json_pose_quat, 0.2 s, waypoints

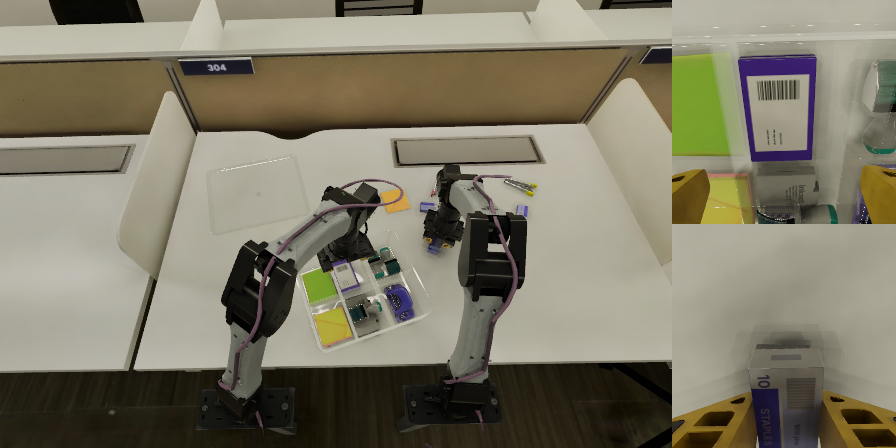R 406 -261 28, -1 0 -100, -41 -91 1, 28. L 316 -3 94, 0 -1 -100, 32 -95 1, 76. Camera -91 14 915, 54 1 -84, -2 -100 -2
{"right": {"position": [0.406, -0.261, 0.028], "rotation": [0.001, 0.978, -0.211, -0.007], "gripper": 0.028}, "left": {"position": [0.316, -0.003, 0.094], "rotation": [0.006, 0.987, 0.162, 0.001], "gripper": 0.076}}

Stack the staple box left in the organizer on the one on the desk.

{"right": {"position": [0.407, -0.259, 0.030], "rotation": [-0.004, 0.978, -0.210, -0.006], "gripper": 0.044}, "left": {"position": [0.314, -0.001, 0.090], "rotation": [-0.003, 0.987, 0.160, -0.005], "gripper": 0.077}}
